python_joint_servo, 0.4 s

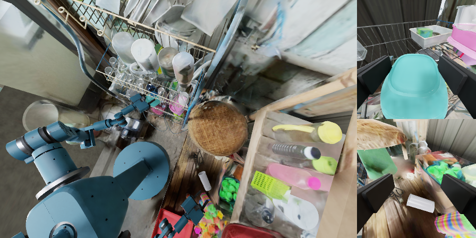R joints 69 -89 75 116 -31 -30 -154, 379 -415 308, 93 1 -37, 2 -100 4, 72. L joints -69 -81 110 -116 44 34 -49, 513 439 274, 94 5 -35, 6 -100 0, 72. Camera 495 24 1256, 9 12 -99, 80 -60 0
right.servo_j([1.199, -1.549, 1.304, 2.026, -0.541, -0.525, -2.683])
right.gripper.move(0.072)
left.servo_j([-1.213, -1.410, 1.922, -2.020, 0.766, 0.596, -0.861])
left.gripper.move(0.072)

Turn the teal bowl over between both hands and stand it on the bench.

right.servo_j([1.198, -1.532, 1.291, 2.023, -0.570, -0.527, -2.636])
right.gripper.move(0.043)
left.servo_j([-1.214, -1.410, 1.922, -2.022, 0.766, 0.598, -0.860])
left.gripper.move(0.055)
